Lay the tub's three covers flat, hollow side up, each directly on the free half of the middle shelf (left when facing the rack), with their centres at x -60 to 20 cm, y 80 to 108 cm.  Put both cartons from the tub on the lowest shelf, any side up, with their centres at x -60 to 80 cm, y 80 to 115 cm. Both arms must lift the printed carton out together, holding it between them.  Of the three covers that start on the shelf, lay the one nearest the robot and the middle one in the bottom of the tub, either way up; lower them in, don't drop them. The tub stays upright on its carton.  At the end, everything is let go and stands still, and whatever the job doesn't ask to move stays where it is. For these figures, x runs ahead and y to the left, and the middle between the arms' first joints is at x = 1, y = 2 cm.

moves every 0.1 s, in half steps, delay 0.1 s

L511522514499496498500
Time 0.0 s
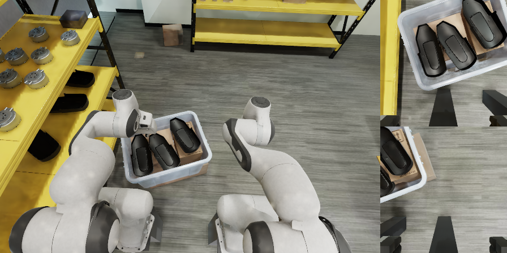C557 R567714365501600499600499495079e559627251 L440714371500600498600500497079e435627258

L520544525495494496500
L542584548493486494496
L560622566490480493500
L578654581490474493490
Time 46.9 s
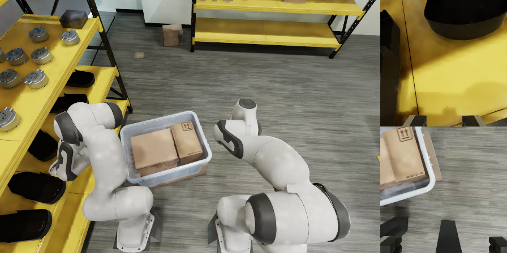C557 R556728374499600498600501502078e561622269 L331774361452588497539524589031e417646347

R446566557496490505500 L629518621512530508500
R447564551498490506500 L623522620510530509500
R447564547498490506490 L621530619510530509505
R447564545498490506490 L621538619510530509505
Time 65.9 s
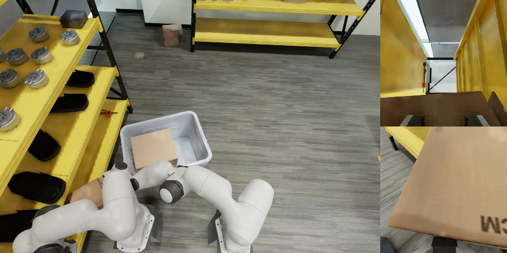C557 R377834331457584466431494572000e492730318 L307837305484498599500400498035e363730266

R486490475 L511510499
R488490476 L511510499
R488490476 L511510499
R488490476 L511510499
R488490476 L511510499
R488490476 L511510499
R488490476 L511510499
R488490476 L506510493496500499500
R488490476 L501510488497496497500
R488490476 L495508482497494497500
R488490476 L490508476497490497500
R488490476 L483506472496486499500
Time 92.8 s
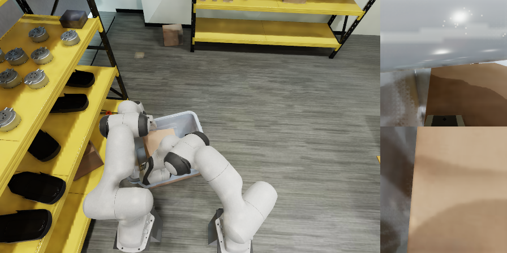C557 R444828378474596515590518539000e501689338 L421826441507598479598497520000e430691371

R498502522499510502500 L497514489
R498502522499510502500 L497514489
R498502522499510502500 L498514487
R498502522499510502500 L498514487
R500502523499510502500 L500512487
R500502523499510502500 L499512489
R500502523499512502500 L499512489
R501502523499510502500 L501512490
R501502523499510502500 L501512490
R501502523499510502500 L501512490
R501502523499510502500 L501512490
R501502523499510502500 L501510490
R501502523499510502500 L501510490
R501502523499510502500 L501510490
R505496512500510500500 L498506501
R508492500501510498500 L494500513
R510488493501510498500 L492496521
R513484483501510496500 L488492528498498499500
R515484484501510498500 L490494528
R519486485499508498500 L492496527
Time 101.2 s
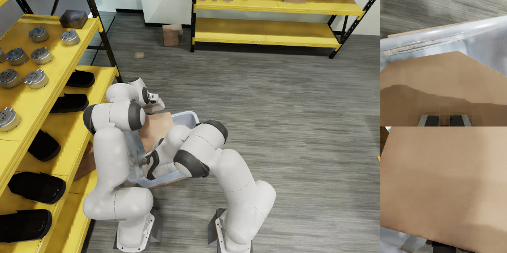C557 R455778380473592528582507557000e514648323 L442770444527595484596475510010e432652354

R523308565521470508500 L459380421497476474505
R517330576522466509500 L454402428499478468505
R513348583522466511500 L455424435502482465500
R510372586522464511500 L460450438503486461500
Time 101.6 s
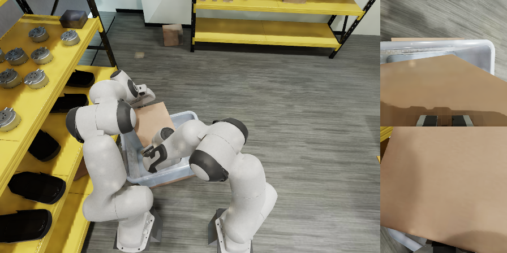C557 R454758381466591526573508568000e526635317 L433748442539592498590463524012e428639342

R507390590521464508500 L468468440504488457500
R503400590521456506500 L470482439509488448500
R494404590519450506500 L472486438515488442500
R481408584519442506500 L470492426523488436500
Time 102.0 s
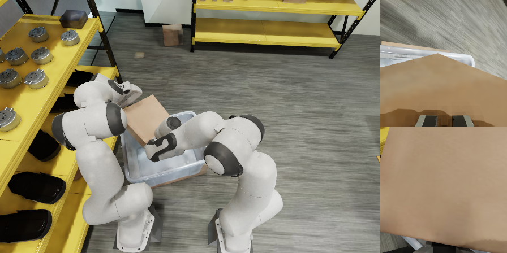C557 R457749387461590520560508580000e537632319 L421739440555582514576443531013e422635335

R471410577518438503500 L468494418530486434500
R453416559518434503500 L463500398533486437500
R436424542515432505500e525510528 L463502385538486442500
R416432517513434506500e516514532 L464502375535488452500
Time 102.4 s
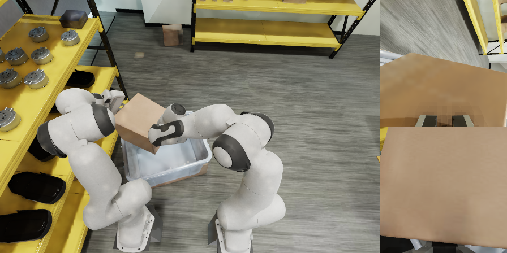C557 R459743393458590509534506594000e543631322 L407738432572558538550419529013e414634330

R400442500510436507500 L466502373533488460500
R386456485508440509500 L470498374528488469500
R377466472505442510500 L473496379526488474500
R373474458503446511500 L476492383523488478500
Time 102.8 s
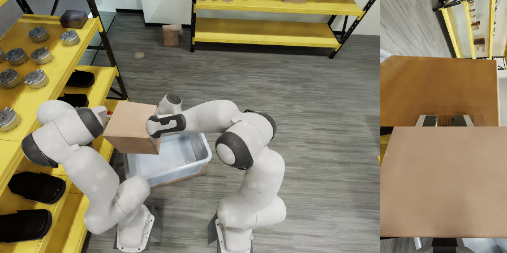C557 R453737393459591499507505600000e545632324 L391740413572538558532407521013e408632323

R369478449501448511500 L478492385523488480500
R366480438499448510500 L479492386520488483500
R362482430499450510500 L479492386519488485500
R363484420499452510500 L481492386517488486500
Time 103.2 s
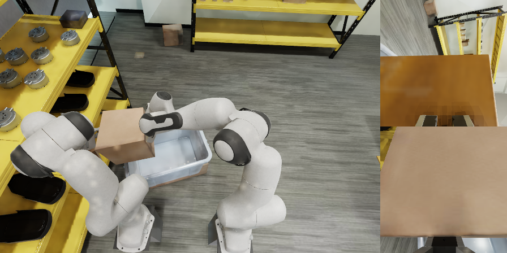C557 R443736389460591489485506599000e543635328 L379742394565528571522404518013e404631316

R363486414499452512500 L481492386517488486500
R366486404499452512500 L486492383514488487500
R367488398497452512500 L489494382512488489500
R371488391499454512500 L494496377509490490500
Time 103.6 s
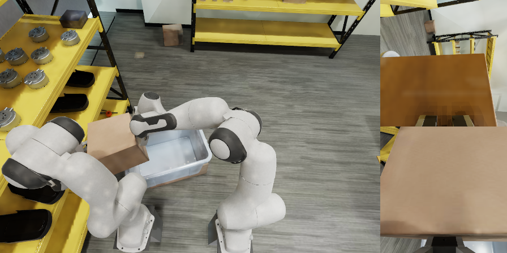C557 R432735381463591480466507594000e539638331 L368743374552521583514402516013e400631309

R374488384499454512500 L499494377509492490500
R378490377499454512500 L503494376509492490500
R382492369498454514500 L506494374507490490500
R388494365497454516500 L510496374505490491500
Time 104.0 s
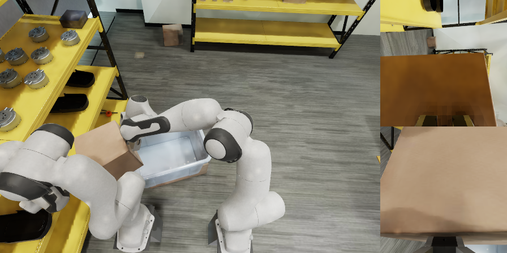C557 R421734371466590473450506586000e534641332 L360744352539518590507402517013e398630302

R391496360495454515500 L514498373505488491500
R396500357495454517500 L520500375504488493500
R401502354493454517500 L522502375504486493500
R404508351490452520500 L527506374504484495500
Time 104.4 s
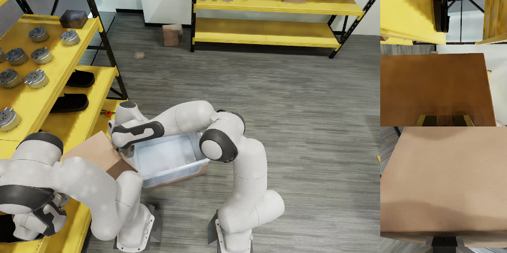C557 R412735359468589467435505576000e530644334 L356745330523518596501402519013e397630294

R409514348488452519500 L530510376503482497500
R414524347483450522500 L536518377502478499500
R415532348479448523500 L540526378502474501500
R419548351472446523500 L545542382501470504500
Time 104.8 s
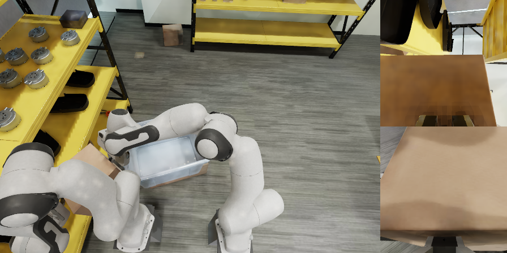C557 R405738347470586458422503562000e525650336 L354747307502521598496402521013e397630286

R421560352469444522500 L550560386500468506500
R424576355467446521500 L554586395500468508500
R427586358465448521500 L551608405500466508500e393580446
R432598363468452518500 L550634423502472507509e364614439
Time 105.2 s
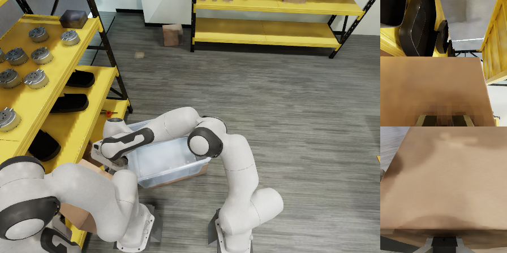C557 R400750336476578443410504543000e519662342 L358752287475523594496403523013e395632278

R438604369470456516500 L548652435505476504509
R445608375477462516500 L543670452508484502512
R448608378481464515500 L538684463512490503508
R451606383486466513500 L533694474515494505512
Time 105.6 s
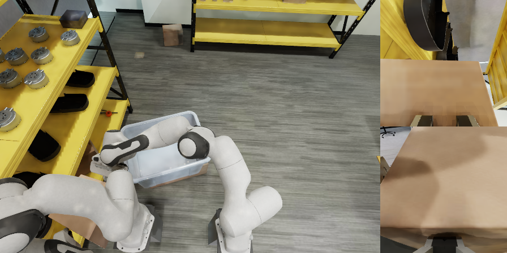C557 R396771328483570431404503528000e510681345 L362768273453524585494403524021e383645268

R454600388490468512500 L530700482519496508509
R448596399495470509500 L524704495525494516512
R444592406500472508500 L520704504529492523508
R431578423508478507500 L494694527536494534511
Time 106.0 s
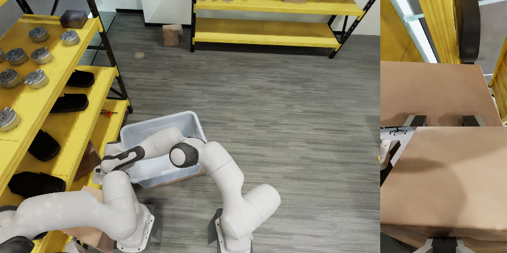C557 R393792322489569429402503518000e502698341 L364791265441519579495402520032e371669254

R418566438513486506500 L470682545540496541508e510764409
R414546454513502506500 L437652571538510540507e508726450
R413530464512514508500 L413626591533522537500
R418518467508528509500 L398598606525536528500
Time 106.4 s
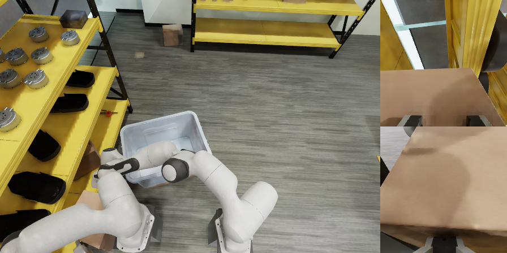C557 R387807323490576436401501517000e495711332 L357811266434498575509401506038e370696242

R422512469504536507500 L391580614520546523500
R425508463502542507500e477516458 L395568617516552515500
R428506462500544508500e477512458 L399566616512556510500
R432502461500544508500 L417566613508556507500
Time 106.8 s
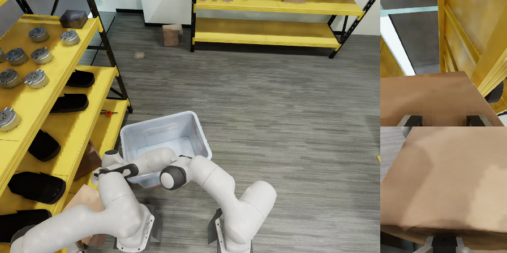C557 R380815328476579444407498537000e493718327 L338818277447486583520402496038e367708247

R438496463499542510500 L430566609505556504500e487594559
R441492460497540510500 L446564597505552504500e494594548
R444490456495536511500 L458562586503548503500
R449486454495532509500 L471560571503544503500
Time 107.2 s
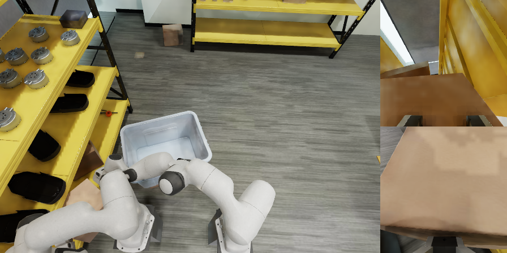C557 R375820330463581454418494557000e492721324 L322821291466485593520402492038e363714256

R455482455495528509500 L479558563504540501500
R457490456495524509500 L484556556504538501493
R457500456495520509500 L483554549504534501493
R462506460496514507500e485532445 L490548533504528501479
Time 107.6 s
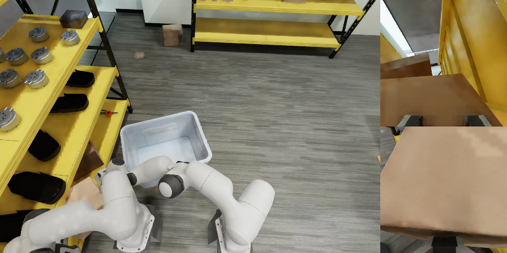C557 R372823329455580461427493568000e491724321 L315824298478485597519402489031e362720261

R463510462496508507500e486542440 L492542519504522501492
R464498466500504508500 L501536511504518501493
R467486471500498508500 L507532504504514501507
R472480473498496508500 L514532502504512501500
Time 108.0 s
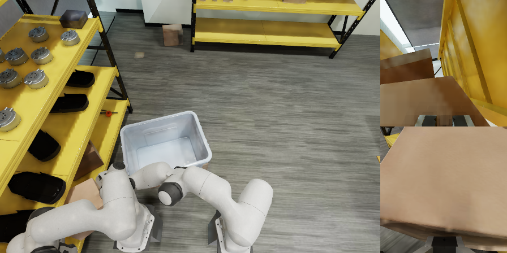C557 R370828327452580464432492573000e490729316 L311826301484485598519402488014e362724263

R478480477496496507500 L518530503504512501500
R480480475496496507500 L520530504504512499500
R481480473496496505500 L520530504504510499500
R481478473496496505500 L518530503504508501500
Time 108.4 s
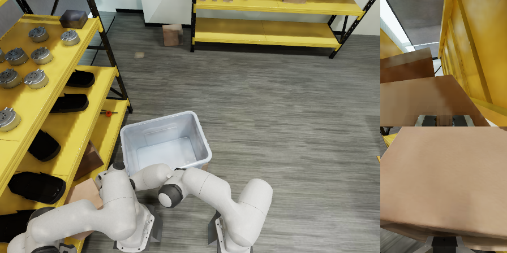C557 R370828328452580463432492573000e490730314 L311826301486485598518402488014e362725263

R481480473498496506500 L517528505503506503500
R482480476498496506500 L519528506501506502500
R482480476498496506500 L519528506501506502500
R482480476496496505500 L519528506501506502500
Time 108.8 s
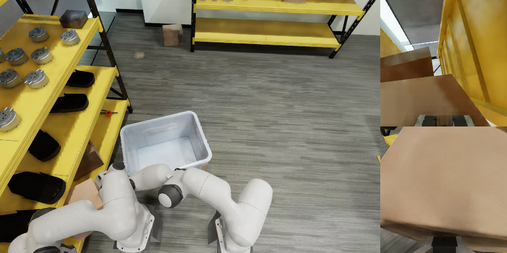C557 R370828327452579463432492573000e490730314 L311826301486484598518403486014e363726263

R482480476496496505500 L519528506501506502500
R482480476496496505500 L519528506501506502500
R482480476498498506500 L519528506501506502500
R482482476498498506500 L519528506499506502500
R482482476498498506500 L519528506499506502500
R482482476498498506500 L519528506499506502500
R482480476498498506500 L519528506499506502500
R482480476498498506500 L515528500501502502500
R482480476498498506500 L507526496501500502500
R482480476498498506500 L503526488502496501500
R482482476498498506500 L496524484502494501500
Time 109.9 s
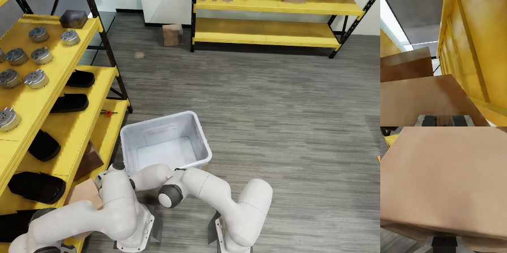C557 R370827327452579463432492573000e490730314 L311826300486483598518403486014e363727263

R484482477498498506500 L492524479502490501500
R483482478 L486524477502488501500
R486484483 L488528457502486499500
R491486489 L488530440502484499500
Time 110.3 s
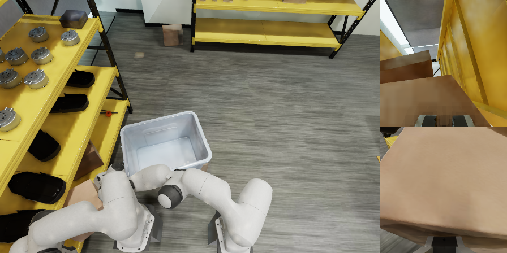C557 R369827325451579462431492572000e490730313 L310826297483483597517403486014e364727261

R493490496 L461536412503466490500
R498492501 L434540385503450482500
R504498507 L406542372502434471500
R509504513 L392542372501424467500
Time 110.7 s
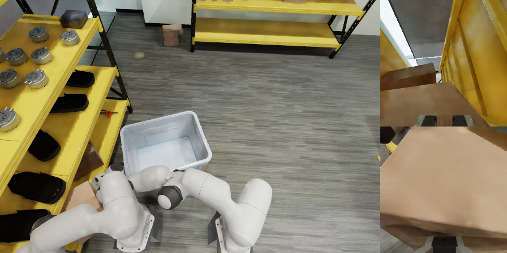C557 R366824323449577462431491572000e489730312 L307830286467484593512402487014e367729256

R511508512 L400540385503422461500
R511508512 L419540399506422458500
R510508507 L470546416508428450500
R510506503 L516548425511432443500
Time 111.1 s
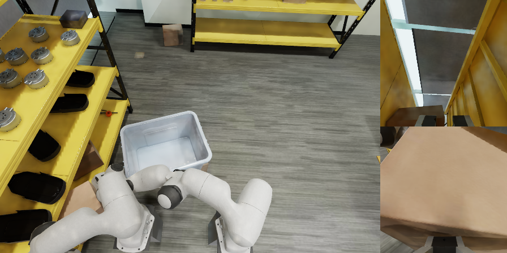C557 R367825325449577462432490572000e490729313 L294838269429495571494401487014e370729250

R507504498 L577546437512444437510
R503502497 L622542446515452434510
R501498496 L653534462517462434516
R499496496 L667530472521468435511
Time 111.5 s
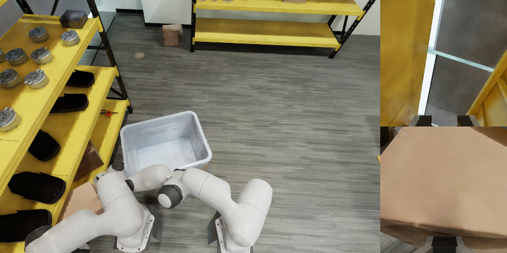C557 R368826325450578462432491572000e490729314 L306848264417513554471407477024e371725246

R499496498 L671524486522476438517
R498498485 L677524506527482437511
R496498484 L673520520527484437517
R497500480 L674516539533488437512
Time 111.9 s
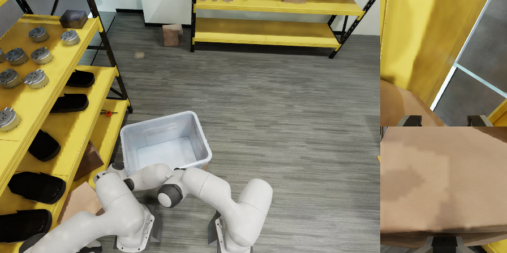C557 R368825327449578464432490573000e490729314 L332855261418533547448423463042e374719240

R496504470 L671504571541488433518
R497510460495496496500 L665494599548490431512
R500518450495494496500 L635474629552490430518
R505528441493494496500 L606456650556490431511e463452535
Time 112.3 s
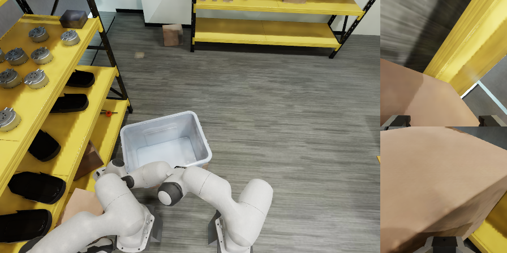C557 R366820332447578465433487574000e490727316 L362862265431554548428456446063e375717238

R508538436493494494500 L500500500500500500508
R509536442495494494500 L500500500500500500500
R511538443493494494500 L475498484498500508500
R509534455495496496500 L476498495
